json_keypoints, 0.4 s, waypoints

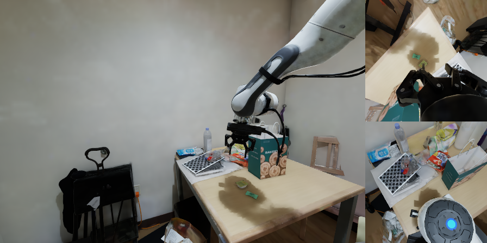R 511 -111 242, 10 2 -99, 87 49 10, 68. Camera 168 479 520, 80 -58 -15, -59 -81 -4
{"arm": {"points": [498.6, -113.2, 361.0, 472.9, -132.2, 237.3, 549.1, -89.3, 246.1]}}

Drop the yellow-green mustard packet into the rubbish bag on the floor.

{"arm": {"points": [527.6, -192.3, 255.8, 488.3, -192.6, 134.4, 575.3, -194.2, 137.4]}}
